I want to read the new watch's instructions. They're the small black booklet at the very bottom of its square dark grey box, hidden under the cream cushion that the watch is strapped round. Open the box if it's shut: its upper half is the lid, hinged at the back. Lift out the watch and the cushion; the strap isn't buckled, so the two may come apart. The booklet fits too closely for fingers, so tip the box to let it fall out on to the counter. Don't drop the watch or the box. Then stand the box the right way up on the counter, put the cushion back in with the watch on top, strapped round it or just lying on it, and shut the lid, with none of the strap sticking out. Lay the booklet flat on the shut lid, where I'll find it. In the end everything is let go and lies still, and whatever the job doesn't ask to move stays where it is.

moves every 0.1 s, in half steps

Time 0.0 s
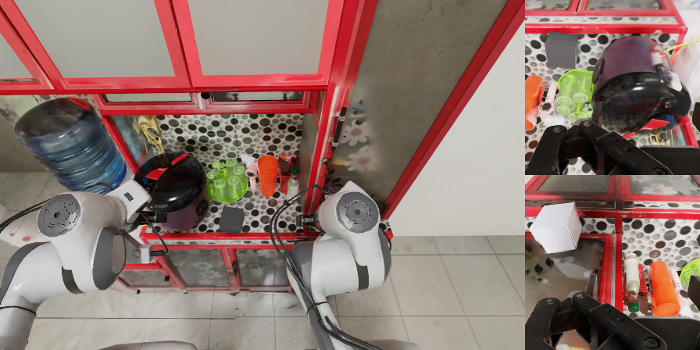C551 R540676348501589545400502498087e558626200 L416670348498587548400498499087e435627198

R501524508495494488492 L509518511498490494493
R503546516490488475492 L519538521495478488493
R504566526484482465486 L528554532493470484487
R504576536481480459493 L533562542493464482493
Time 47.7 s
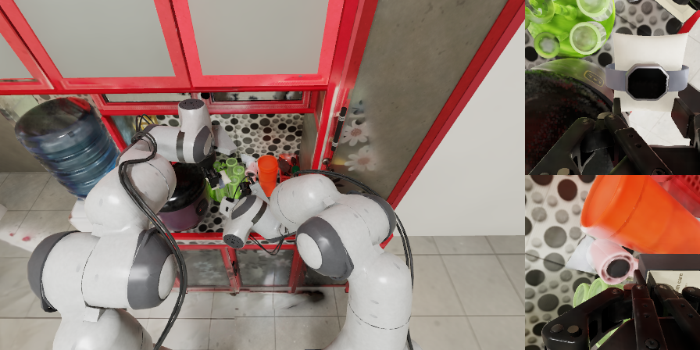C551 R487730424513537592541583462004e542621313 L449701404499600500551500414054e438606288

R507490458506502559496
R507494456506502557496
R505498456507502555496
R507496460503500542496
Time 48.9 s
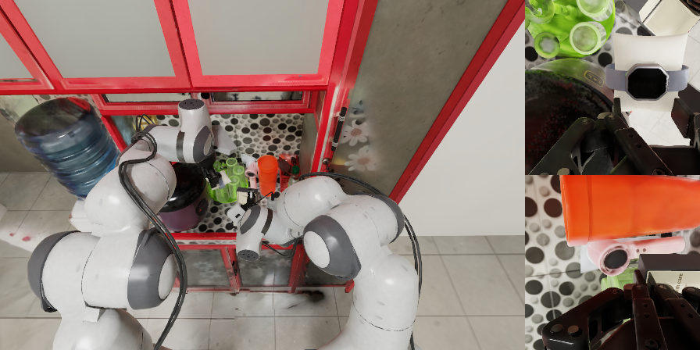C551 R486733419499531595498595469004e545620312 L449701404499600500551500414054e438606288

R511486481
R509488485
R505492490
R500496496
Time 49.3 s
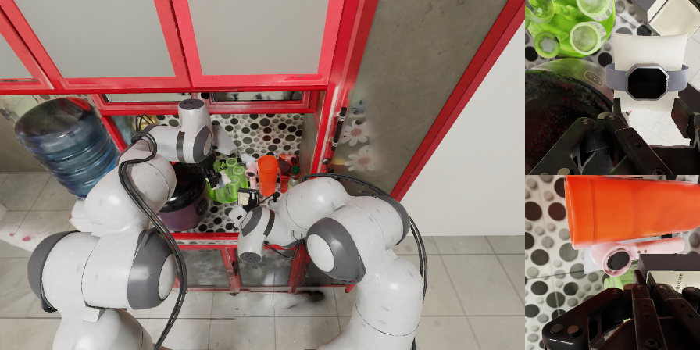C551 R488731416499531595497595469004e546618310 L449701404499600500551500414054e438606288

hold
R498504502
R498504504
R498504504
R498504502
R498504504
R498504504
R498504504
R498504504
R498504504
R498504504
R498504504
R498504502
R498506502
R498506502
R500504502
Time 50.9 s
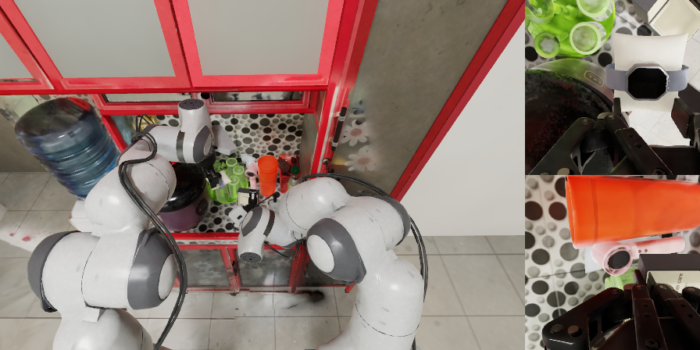C551 R487731416498531595496595469004e546618309 L449701404499600500551500414054e438606288

hold
hold
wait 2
R500516500
R498532500
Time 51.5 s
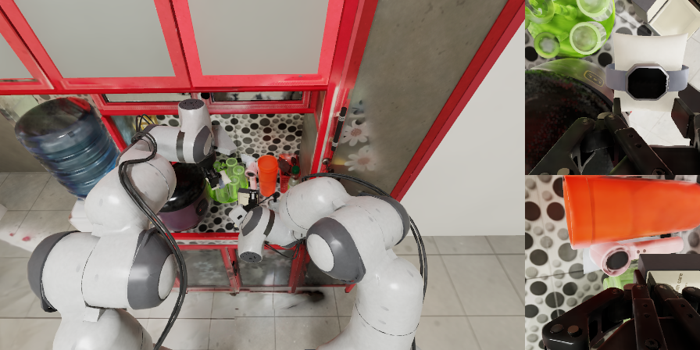C551 R487732416498531595496595468004e546618310 L449701404499600500551500414054e438606288

R498540504
R497540510
R499532514
R499526516
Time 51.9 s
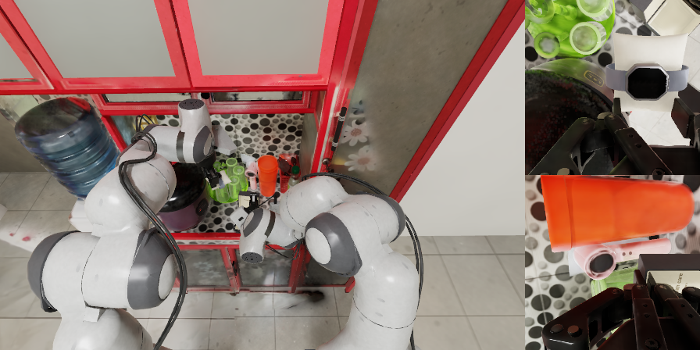C551 R488738417498533594497594466004e546621314 L449701404499600500551500414054e438606288

R497516510506502500496
R498508506506502500496
R496502502506502500496
R496502500
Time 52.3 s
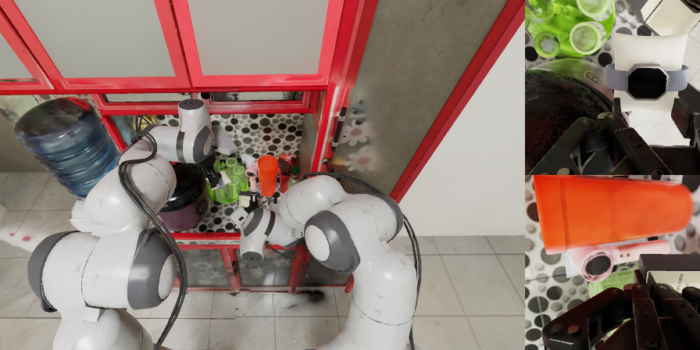C551 R488739418498533594497594467004e546623315 L449701404499600500551500414054e438606288

R496502500506502500520
R496504500506502500520
R496504500504500500519
R498502498502500502516
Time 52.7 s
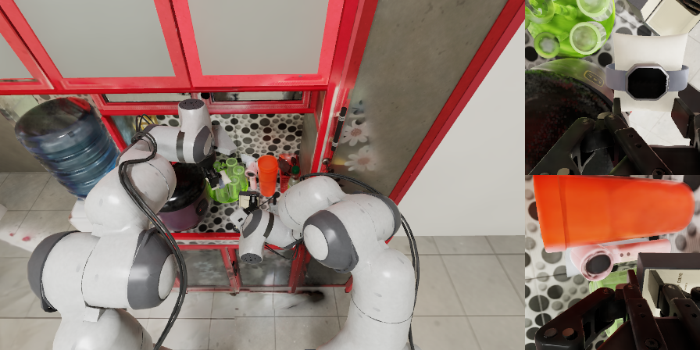C551 R487740418498532595497595468017e545623316 L449701404499600500551500414054e438606288

R501494478502500502506
R503484458
R504478436
R507472418
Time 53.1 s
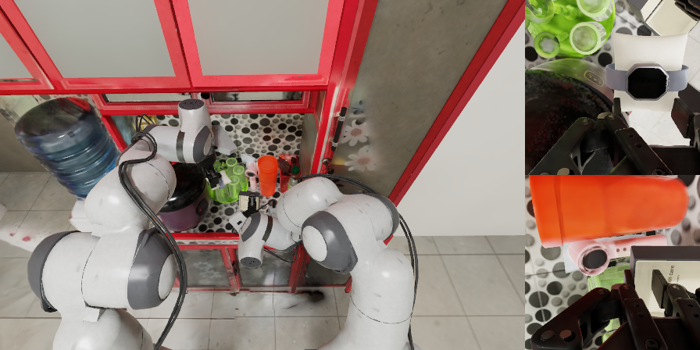C551 R486740415497531595496595469024e544623315 L449701404499600500551500414054e438606288

R512464403 L512520495500512500490
R519464389 L527538492500522500490
R521466383 L537552490500530500490
R522472379 L541562491502534500490
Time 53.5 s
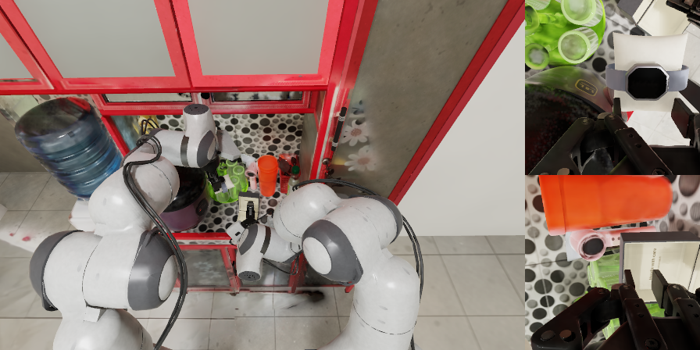C551 R484738402496531595496595469024e543618309 L453705402499600499543499410054e438606288

R522478381 L543566493502536500490
R521484387 L540564495502536500490
R514506399500504496493 L542564495502538500490
R506526410500504494493 L542564497502538500490
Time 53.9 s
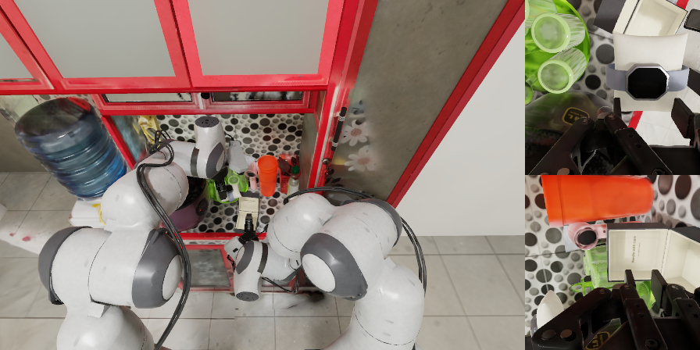C551 R484739388496531595496595469019e540615304 L459715400499600499527499404054e440607290

R501540420500504494495 L542562497502536500490
R494560435500504494492 L542562497502536500490
R489576447498504494492 L542562497502538500490
R489584459496506494493 L538558496502536500490
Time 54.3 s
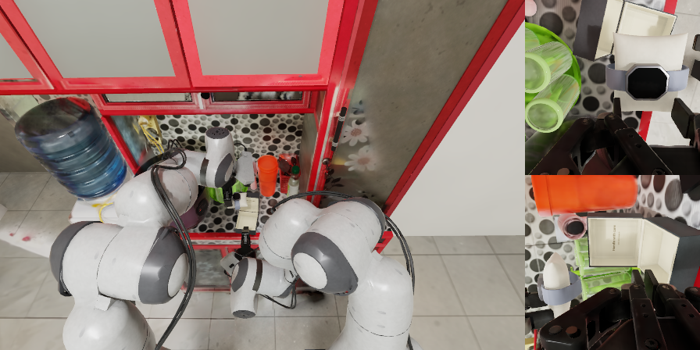C551 R480746379495529595498596470008e536619307 L465724398499600499510499401054e442608293

R494568474496506496500e465548544 L528544500502528500490
R495560484496506496492e468544536 L524538502502524500490
R495550488498506496492 L520532503504520500490
R495544488498506496493 L518530505504518500490
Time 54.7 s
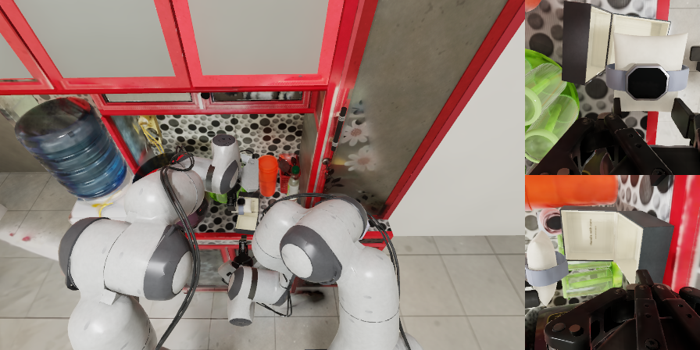C551 R478754375496530595500595470000e531625313 L469729397500600499499499400054e443609295

R497540488498506496500 L518528503502518500490
R501534490498506498500 L516524505502516500490
R502528492498506498500 L514522507502514500490
R504524494498506498500 L512520507502512500490
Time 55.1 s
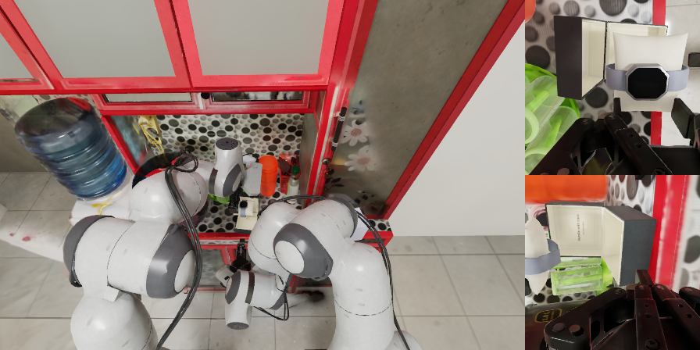C551 R476759374496530595500595470000e528630316 L471732396500600499493499400054e444610296

R502520494498506498500 L510518507502512500490
R502520494 L512518505502510500490
R504518492 L510518505504510500490
R506514494 L508514506504508500490
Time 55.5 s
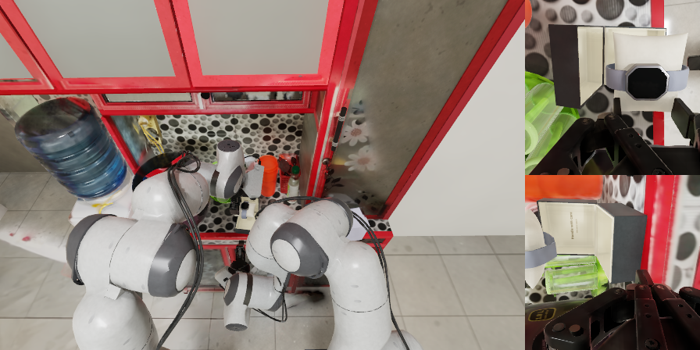C551 R475762374497530595500595470000e527632317 L472733396500600499490499401054e444610296

R508508497 L506510506502506500490
R510504497 L503508508
R510500499 L503506508
R510500497 L503506508
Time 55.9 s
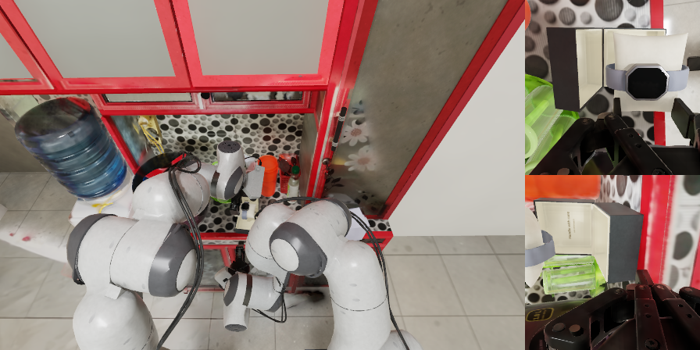C551 R475763373497531595500595469000e527633318 L473734396500600499488499401054e444610297

R510500497 L501506508
R510500497 L501504508
R506498496 L500502506
R504498498 L498500506
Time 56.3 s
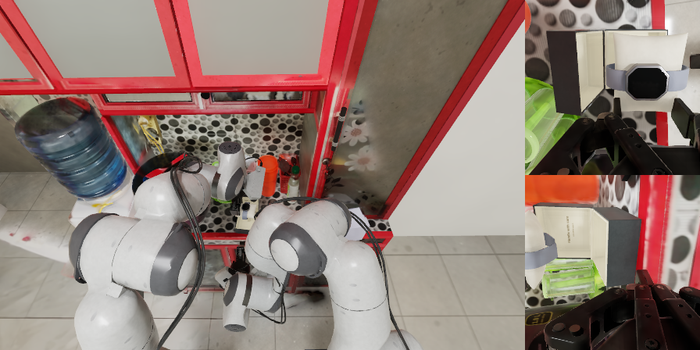C551 R476763373499531595500595469000e526633318 L473735396500600500487500401054e445611297

L500498506
L500498504
hold
hold
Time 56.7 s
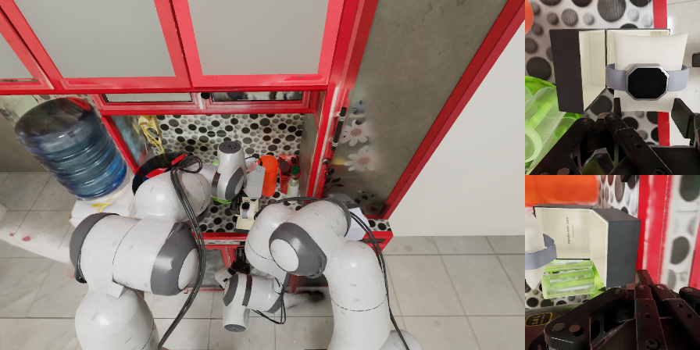C551 R476763373499531595500595469000e526633318 L473735397500600500487500401054e445611297

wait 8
L500528500
L498558500
L500566500
L500570502
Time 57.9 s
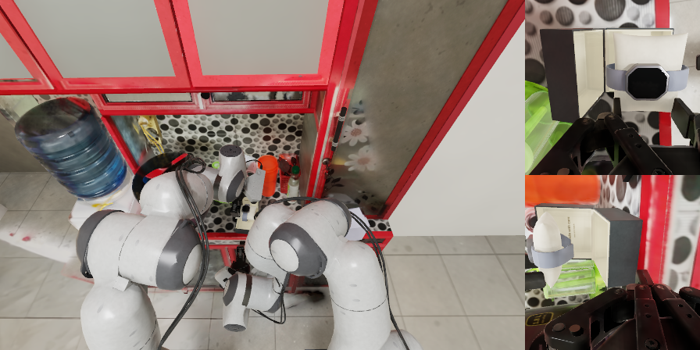C551 R476763373499531595500595469000e526633317 L473741397499600499487499401054e446613300

L500566502
L500554502
L502546500
L502536500
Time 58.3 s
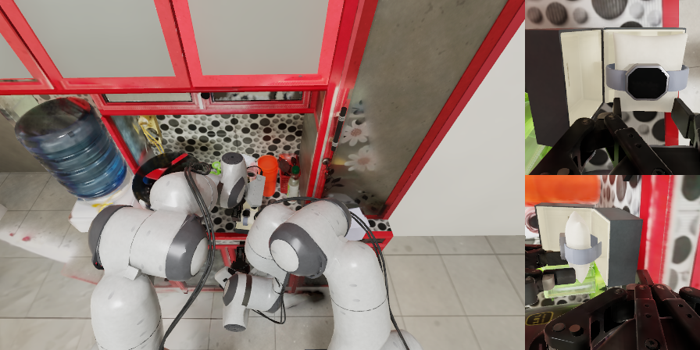C551 R476763373499531595500595469000e526633317 L473750397499600499487498401054e447616305

L502530500
L502526500
L502526500
L502526500
